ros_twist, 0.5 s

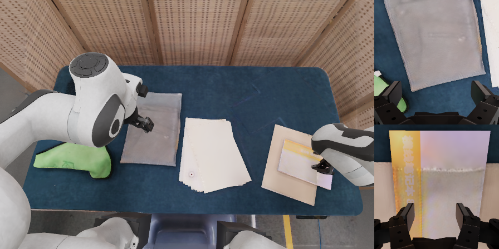R 349 -503 75, 1 5 -100, -96 27 0, 52. L 374 184 231, 0 0 -100, -24 -97 0, 85. Camera 154 -17 858, 36 4 -93, 9 -100 -1

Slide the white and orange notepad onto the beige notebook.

right_twist: {linear: {x: -0.037, y: -0.132, z: -0.004}, angular: {x: -0.04, y: 0.00, z: -0.01}}
right_gripper: {position: 0.052}
left_twist: {linear: {x: 0.000, y: 0.001, z: -0.001}, angular: {x: 0.00, y: 0.00, z: 0.00}}
left_gripper: {position: 0.085}
